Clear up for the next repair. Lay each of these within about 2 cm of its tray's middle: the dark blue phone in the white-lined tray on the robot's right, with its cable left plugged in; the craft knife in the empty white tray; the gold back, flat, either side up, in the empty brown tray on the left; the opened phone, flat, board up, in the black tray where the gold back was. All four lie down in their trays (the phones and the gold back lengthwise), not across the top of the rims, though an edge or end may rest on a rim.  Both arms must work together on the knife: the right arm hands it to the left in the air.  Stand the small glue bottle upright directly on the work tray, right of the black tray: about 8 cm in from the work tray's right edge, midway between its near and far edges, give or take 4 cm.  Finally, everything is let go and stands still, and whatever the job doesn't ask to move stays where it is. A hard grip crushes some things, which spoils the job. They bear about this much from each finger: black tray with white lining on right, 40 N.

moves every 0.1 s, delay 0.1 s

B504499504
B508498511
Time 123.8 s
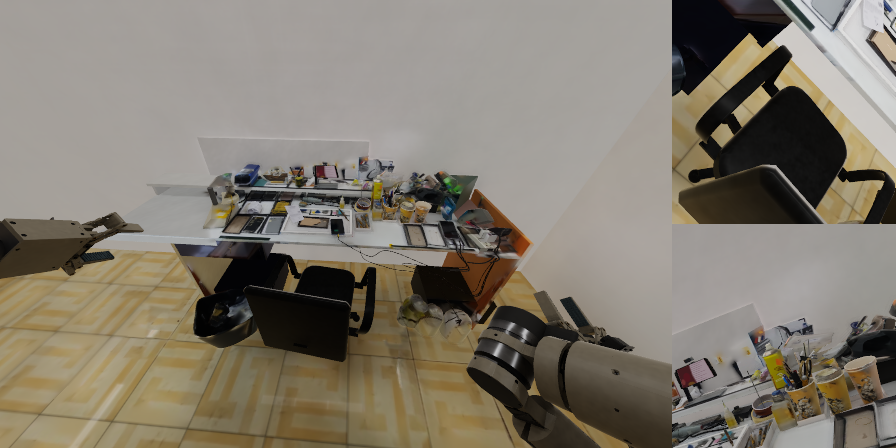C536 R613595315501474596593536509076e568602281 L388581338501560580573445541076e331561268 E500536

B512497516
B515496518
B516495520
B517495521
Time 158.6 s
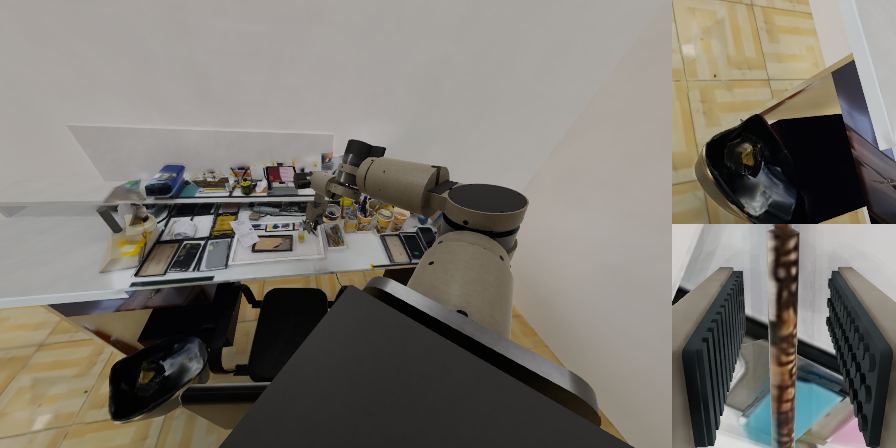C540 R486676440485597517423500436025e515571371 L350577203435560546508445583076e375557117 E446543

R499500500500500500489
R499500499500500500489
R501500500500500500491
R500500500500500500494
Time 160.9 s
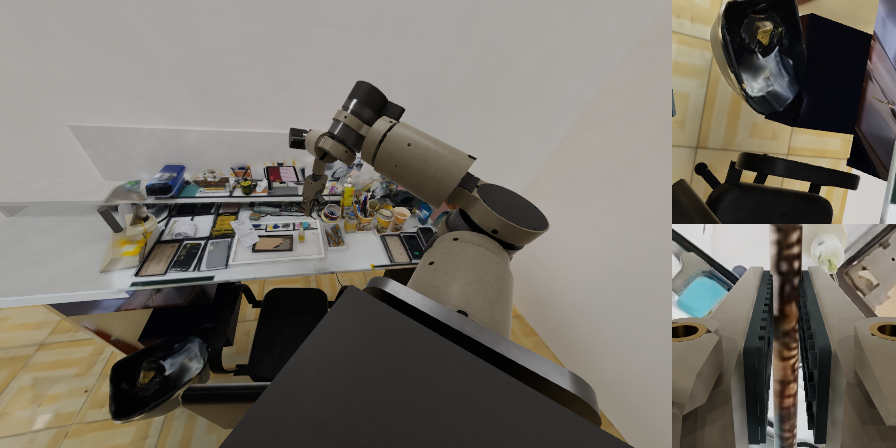C540 R482639422482598509443497418007e507538356 L378586230460585535466451580065e372543159 E446543

R485489441497476500500 L534511533500493485500
R485490442497476501500 L534511533500492484494
R485490442497476501500 L535511533500493484500
R486490441497476500500 L535511533499493485494
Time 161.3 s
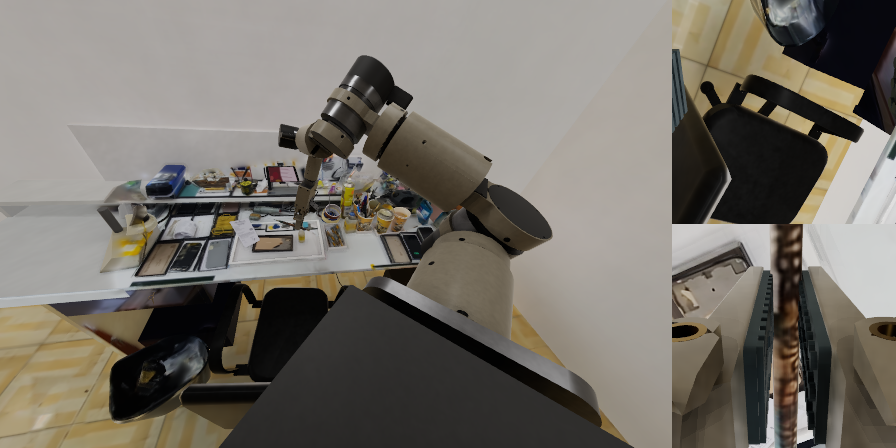C540 R476634395479598497479492403007e503528342 L394591245478592531445462575059e376543175 E446543

R486490442497476500500 L535511532499493485500
R485490442497476501500 L535511532500493485495
R486490442497475501500 L534511532500492485500
R486490442497475500500 L535512533500492484495
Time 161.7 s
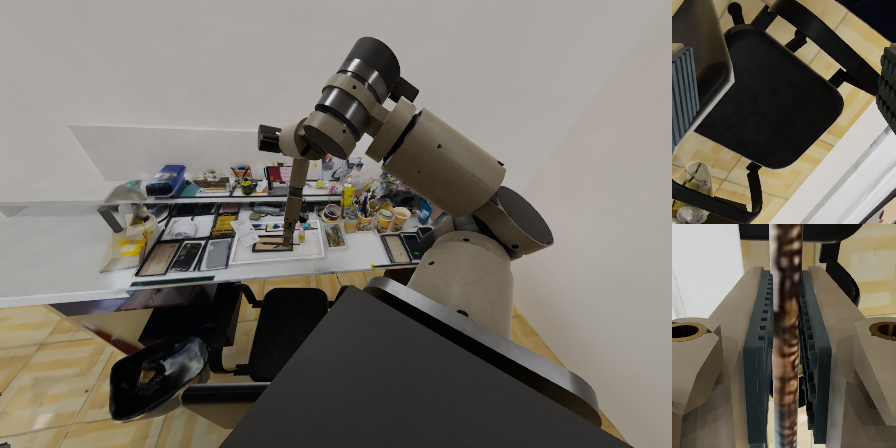C540 R469629368482597484517487402007e502523328 L410596260497596529430477567053e382546187 E446543

R486491442497476500500 L535512533500493484500
R486491442497476501500 L535511532499493485494
R486490442497476501500e504492480 L535511532499493485500
R486491442497475500500e504493483 L534511532500493485494
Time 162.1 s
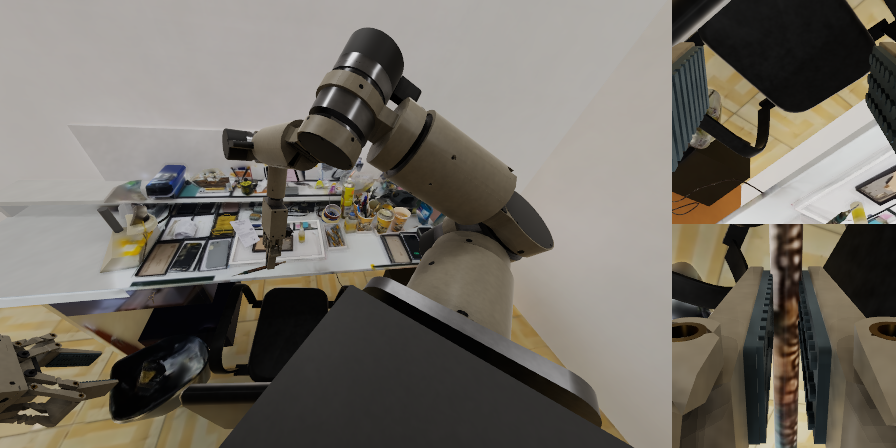C540 R463625342490596474553483417007e502521316 L425601275517594530419496558047e389552198 E446543

R486490441496475501500 L533511531500493485500
R488491447497478501500 L528509526500494487500
R489493452498480500500 L524507521500495489500
R491495463498484500500e499500495 L519506517499496492500
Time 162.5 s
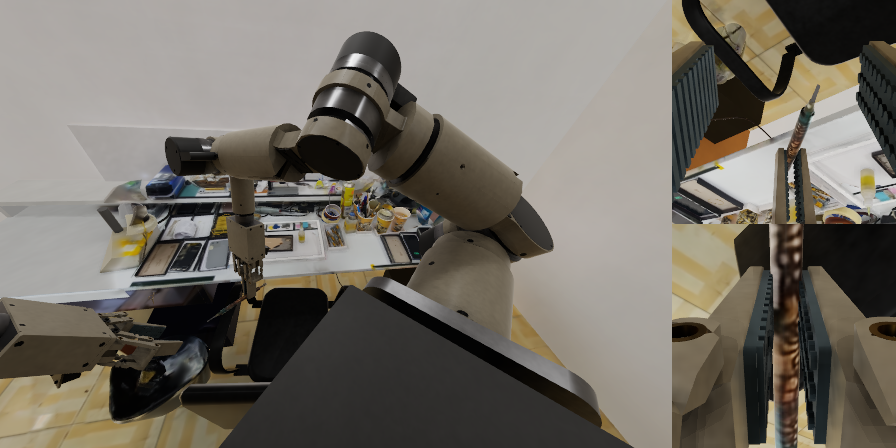C540 R458621318500595468579480442007e503520308 L439605288534588533414514550043e396558205 E446543

R494496473499488500500e500498502 L515505514499497494500
R497497485499495500500 L508502507500499497500
R499500497 L502501501
hold
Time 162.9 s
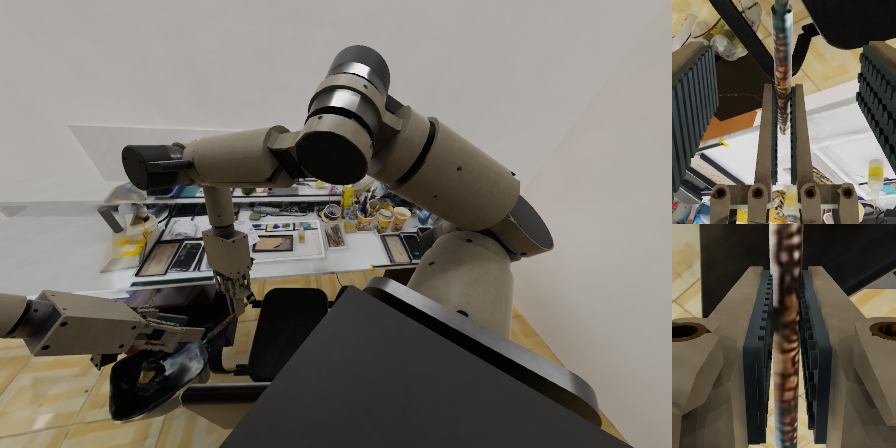C540 R456620308505594467586479454007e502520307 L444606293539586534414521547043e400561208 E446543

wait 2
L503506502500500499492
L505511505501499499493
L508517508501499500488
L510522509501500500492
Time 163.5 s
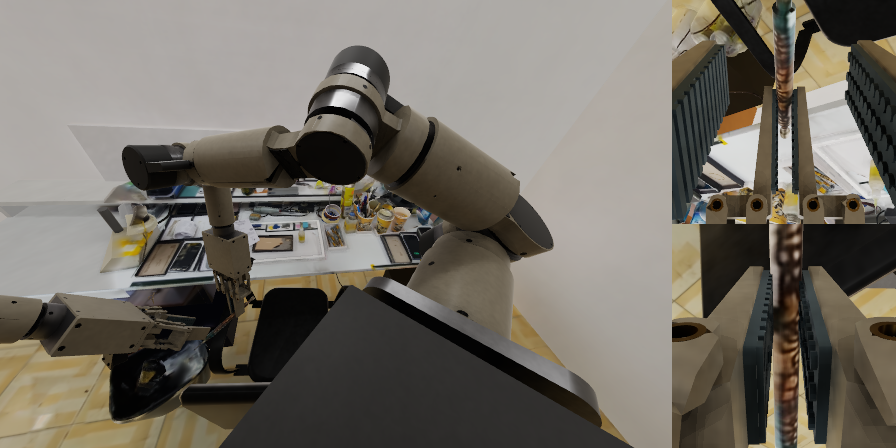C540 R455620308505594467586479454007e502520307 L445610295539585535414521546035e400563208 E446543

L509519508500500500490
L508516506500500500494
L507513505500500500493
L505511504499500499495e503500502
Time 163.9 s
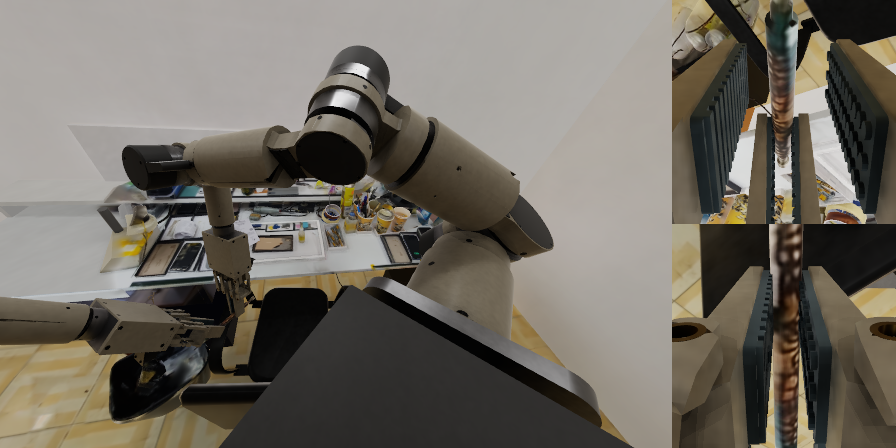C540 R455620308505594467586479454007e502520307 L449617298539585536414520546024e403568210 E446543

L503506502e500497500
L499502500
hold
hold
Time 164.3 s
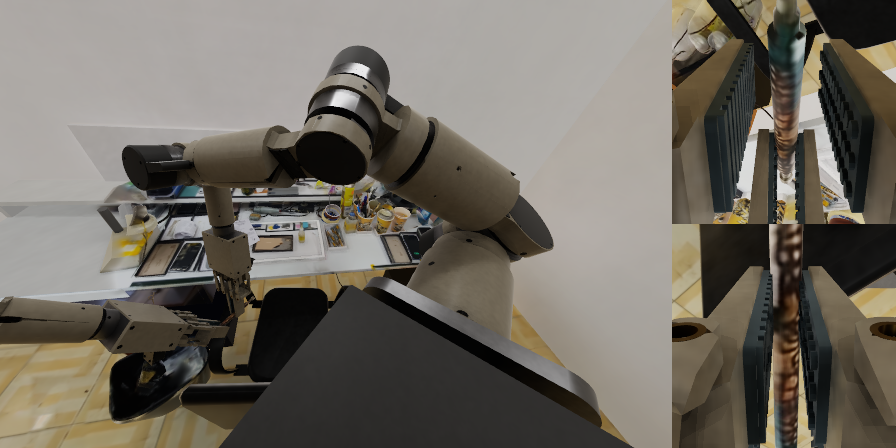C540 R455620308505594467586479454007e502520307 L450620299540585535414521546020e404567210 E446543

L500500500500500500494
L500500500500500500494
L499500500500500500490
L500500500500500500492
L500500500500500500493
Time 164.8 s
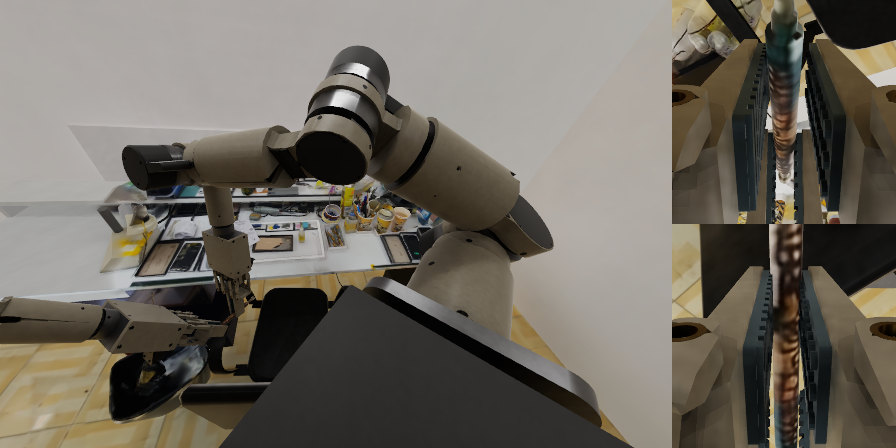C540 R455620308505594467586479454007e502520307 L450620299540585535414521546009e404567210 E446543

L500500500500500500495
L500500500500500500495
L500500500500500500495
L500500500500500500504
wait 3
R500500500500500500523
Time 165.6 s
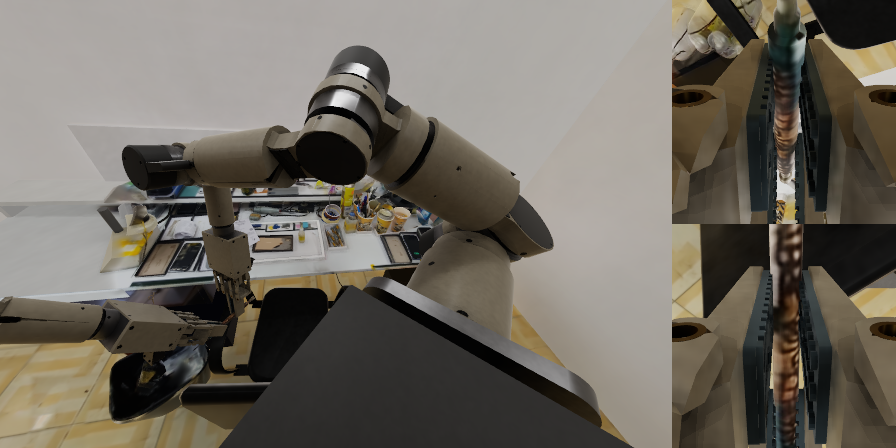C540 R455620308505594467586479454007e502520307 L450620299540585535414521546007e404567210 E446543

R500500500500500500523
R500500500500500500516
Re501497505
R500494502e502494508
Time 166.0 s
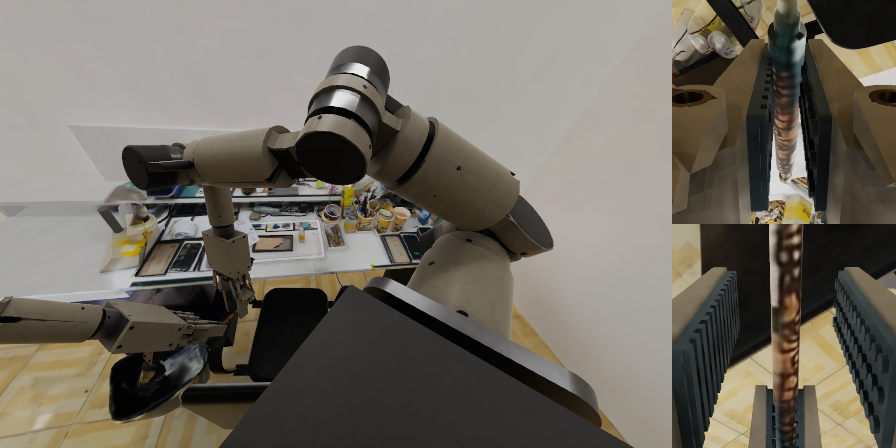C540 R455620308505594467586479454029e503520307 L450620299540585535414521546007e404567210 E446543

R499488503
R498480508
R498473511
R498471511
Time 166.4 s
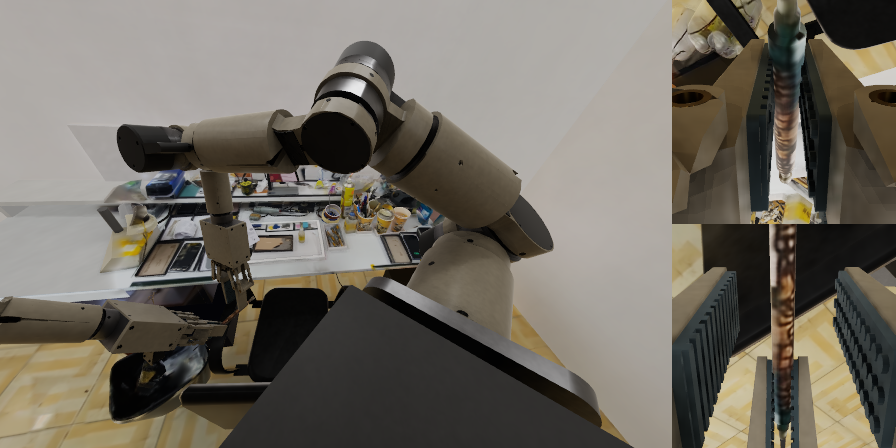C540 R455613311505594466586479454029e504517310 L450620299540585535414521546007e404567210 E446543

R498471511
R497478509e504492512
R498486506e503494510
R499493502
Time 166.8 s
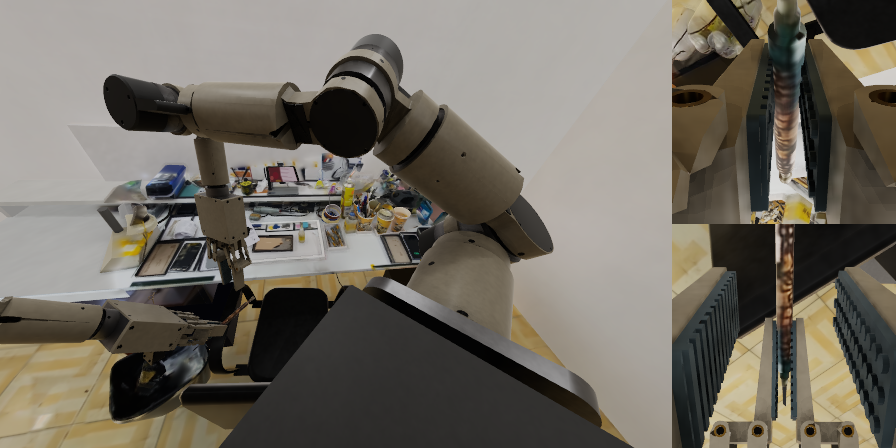C540 R455602315505594467586479454029e506515314 L450620299540585535414521546007e404567210 E446543

hold
hold
hold
E999501
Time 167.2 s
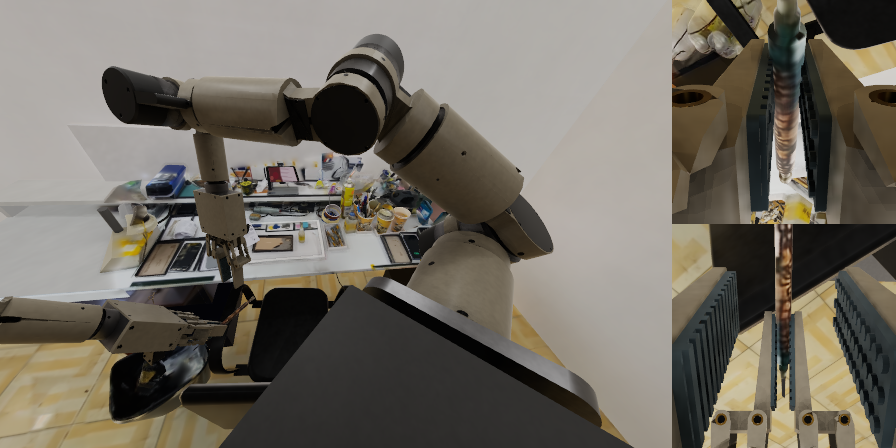C540 R455601315505594467586479454029e506514314 L450620299540585535414521546007e404567210 E450543

E999501
E954500
E884500
E812500
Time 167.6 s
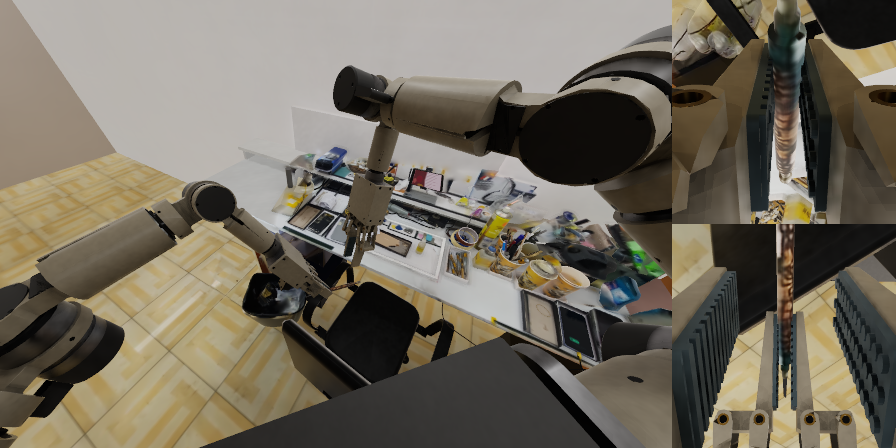C542 R515601325483594471540479411029e555515293 L502620315553585503460521589007e411568274 E490543

E741500
E669500
E597500
E526500
